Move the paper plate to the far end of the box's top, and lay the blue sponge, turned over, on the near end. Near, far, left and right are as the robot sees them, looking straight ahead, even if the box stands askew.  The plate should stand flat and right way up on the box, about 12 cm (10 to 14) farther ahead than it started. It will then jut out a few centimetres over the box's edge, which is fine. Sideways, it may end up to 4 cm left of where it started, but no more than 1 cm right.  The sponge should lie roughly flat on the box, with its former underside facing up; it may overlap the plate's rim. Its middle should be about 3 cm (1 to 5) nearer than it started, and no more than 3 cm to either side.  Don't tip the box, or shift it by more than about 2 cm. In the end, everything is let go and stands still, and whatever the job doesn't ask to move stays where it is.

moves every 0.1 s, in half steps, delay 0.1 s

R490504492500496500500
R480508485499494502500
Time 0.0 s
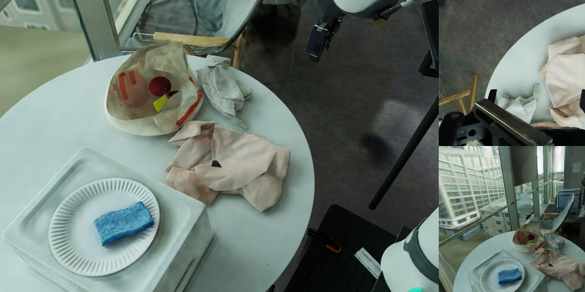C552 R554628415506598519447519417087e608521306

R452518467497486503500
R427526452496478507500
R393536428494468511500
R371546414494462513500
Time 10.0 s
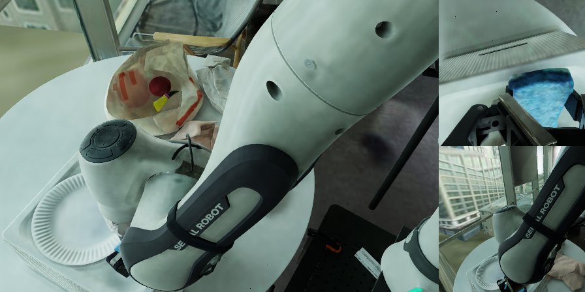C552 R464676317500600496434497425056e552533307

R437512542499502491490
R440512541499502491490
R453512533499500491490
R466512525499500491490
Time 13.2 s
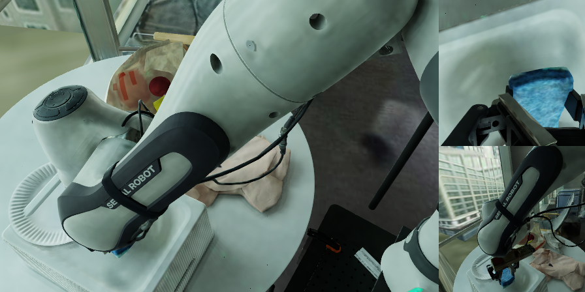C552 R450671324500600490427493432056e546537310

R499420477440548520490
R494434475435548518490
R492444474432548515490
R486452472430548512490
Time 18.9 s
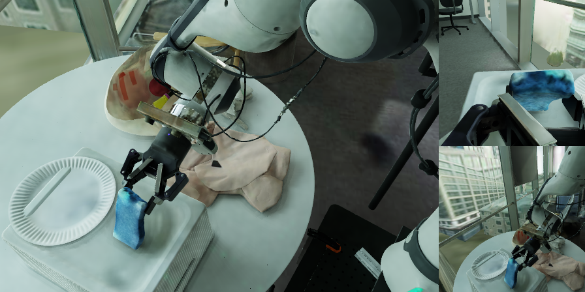C552 R455665336452525416413500550056e541552345

R477500456494502504490
R479512463496504505490
R484526484499506502490
R488536498504506501490
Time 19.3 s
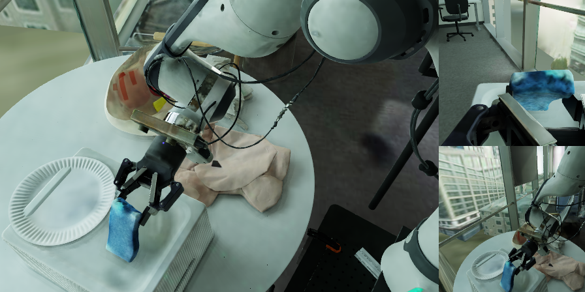C552 R453664329454522414412501548056e540552345

R492542510506506500490
R492544516509506499490
R494542523511506498490
R497542528513506498490
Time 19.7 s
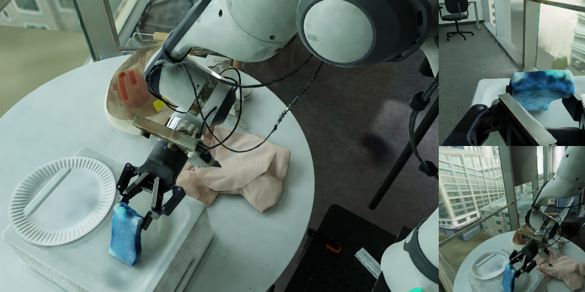C552 R454666329454522414412502548056e539553345

R499544534516506497490
R502550539518504496490
R505556542521504494490
R508562545524504491490
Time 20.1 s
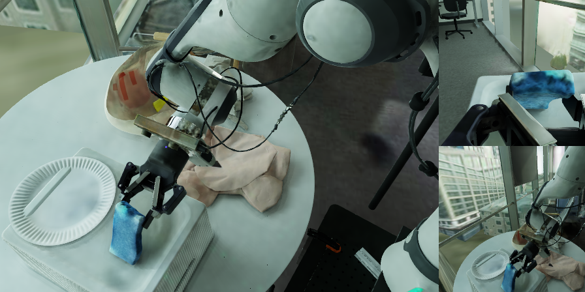C552 R454668331453524415413502549056e539553345

R509562543524504491490
R508562539524502491490
R506556532522502493490
R504550527519502494490
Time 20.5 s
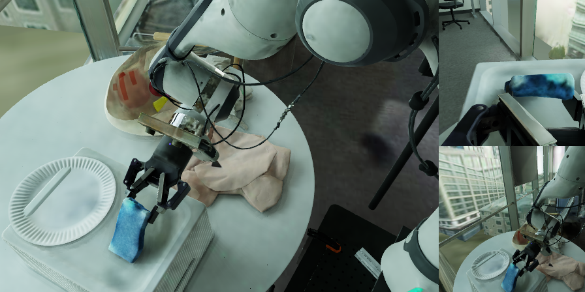C552 R456671335453529417413501550056e540553346

R501544522516502495490
R500540519515500494490
R499538516514500496490
R499536515514500496490
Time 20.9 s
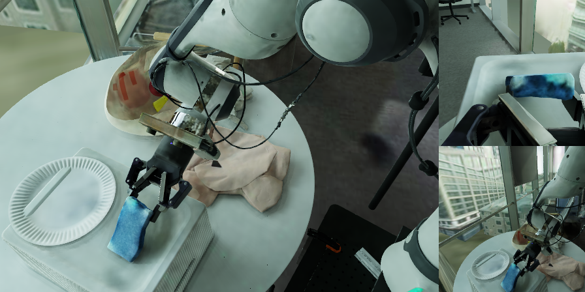C552 R457672336453532418413501550055e540553346

R499536515514500496490
R499536515514500496490
R498532512511500498490
R496522505507500498490
R495516503
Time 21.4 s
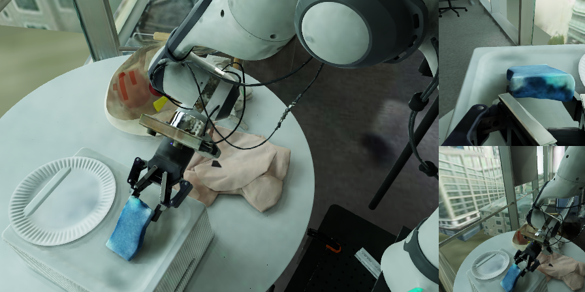C552 R457675338453536419413501550055e539553345

R496512501
R497504497
R497504497
R497502497
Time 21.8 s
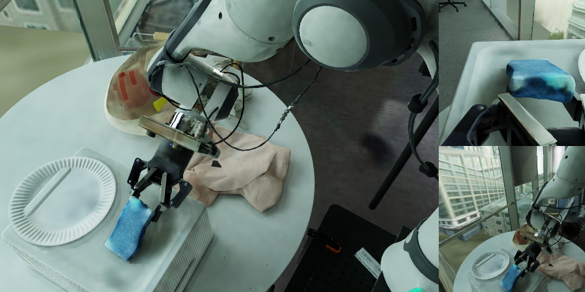C552 R457677338454538420413500550055e539553344

hold
hold
hold
R499496497
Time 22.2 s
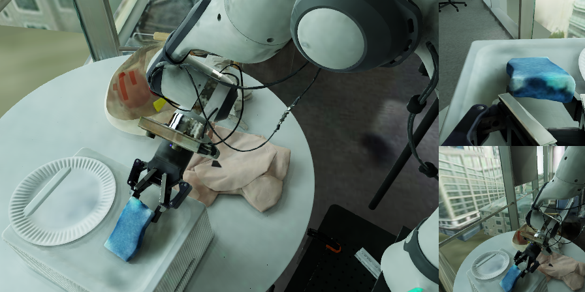C552 R456677338454538420413500550055e538554345

R499496497
R499496497
R499496497
R499496497499502502532
R501496498499502502532
R501494498499500502532
R500492500497502501524
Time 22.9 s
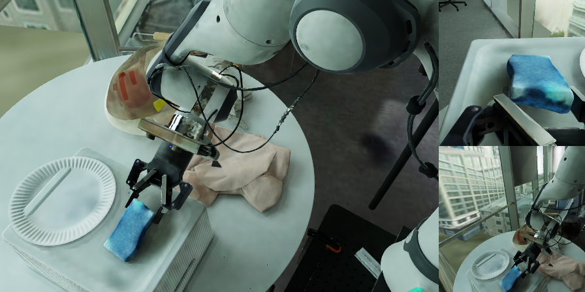C552 R456678338454538420413500550063e538554345

R499486504497502501515
R499484504497502501506
R499486504
R501486503
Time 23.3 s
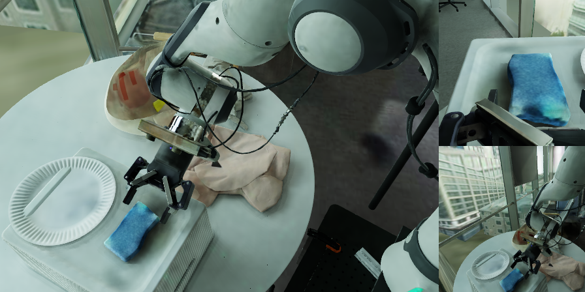C552 R456679338454538420413500550087e538555345

R501486503
R501486503
R502490501
R503492499
R504496495
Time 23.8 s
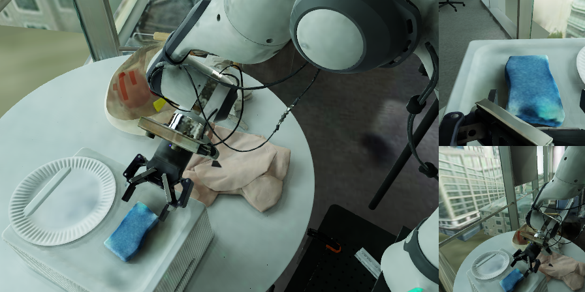C552 R456677339453538420414499551087e538554345

R508492501
R513488506
R519470523501498498500
R528454537
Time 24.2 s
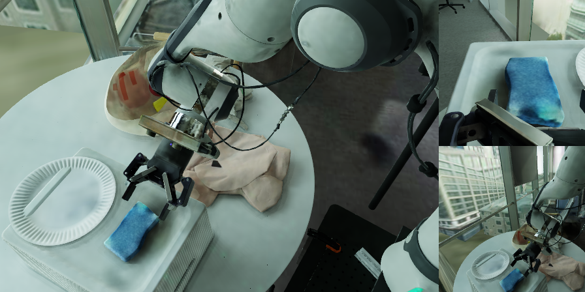C552 R456677339453537420414499551087e538554345

R535428546511498493500
R540406550519498487500
R540386545527498482500
R540376539532498479500
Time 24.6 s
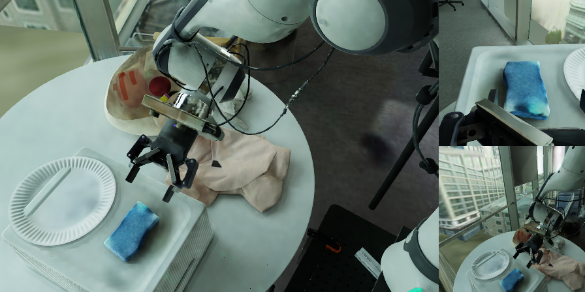C552 R459669345453539421414499551087e543549345

R533398528532498481500
R526424517529500484500
R521466507521500488500
R516498503514500490500
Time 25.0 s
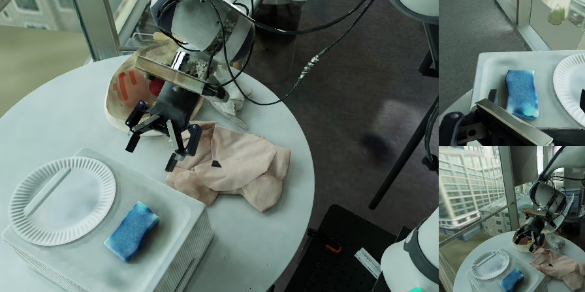C552 R462649351456552426414499550087e556536338

R512518502510500491500
R509524505509498492500
R506522506509498492500
R504520508508498494500
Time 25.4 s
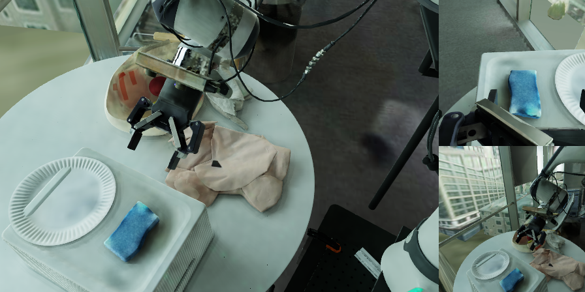C552 R464648350457554427414499551087e558534336

R500514506506498496500
R499510504
R499508504
R497506503
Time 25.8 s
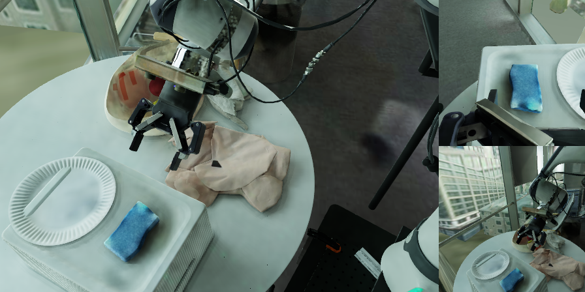C552 R464649351459557429413500550087e558534335

R497504503
R497502503
R495500503
R495498503
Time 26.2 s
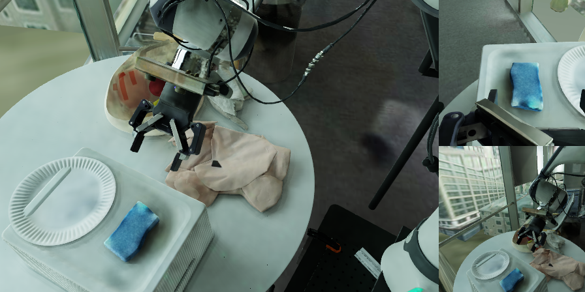C552 R465650351459557429413500550087e557534336

R496498501
hold
hold
hold
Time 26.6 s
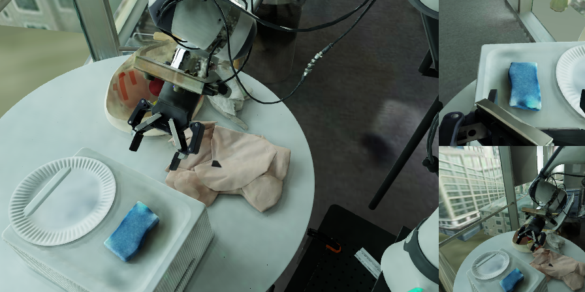C552 R464650352459557429413500550087e557534336

hold
hold
hold
hold
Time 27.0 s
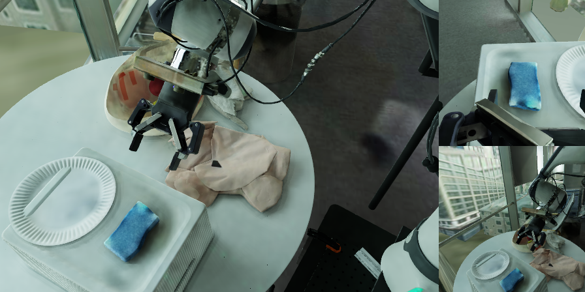C552 R464650352459557429413500550087e557534336

hold
hold
hold
hold
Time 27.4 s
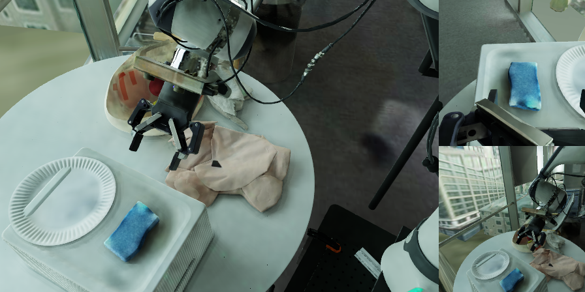C552 R464650352459557429413500550087e557534336

hold
hold
hold
hold
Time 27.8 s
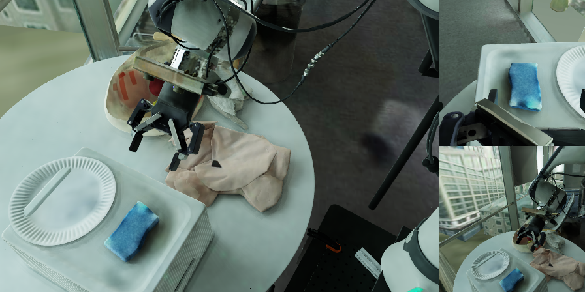C552 R464650351459557429413500550087e557534336

done
